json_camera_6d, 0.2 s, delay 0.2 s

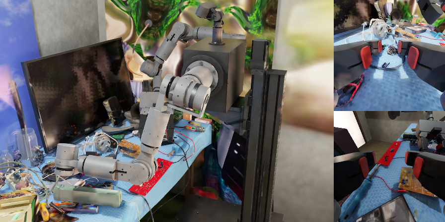R -50 126 1874, 0 74 -67, -100 0 0, 106. L -292 219 1835, 17 1 99, 98 6 -17, 65. Camera 866, 0 -94 -34
{"right": {"position": [-0.050, 0.126, 1.874], "rotation": [-0.002, -0.671, -0.741, -1.000, -0.001, 0.003], "gripper": 0.106}, "left": {"position": [-0.292, 0.219, 1.835], "rotation": [0.061, -0.998, -0.003, 0.984, 0.060, -0.167], "gripper": 0.065}}

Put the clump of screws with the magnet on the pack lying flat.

{"right": {"position": [-0.050, 0.126, 1.874], "rotation": [-0.002, -0.671, -0.741, -1.000, 0.000, 0.003], "gripper": 0.106}, "left": {"position": [-0.294, 0.222, 1.837], "rotation": [0.059, -0.998, -0.002, 0.984, 0.058, -0.166], "gripper": 0.079}}
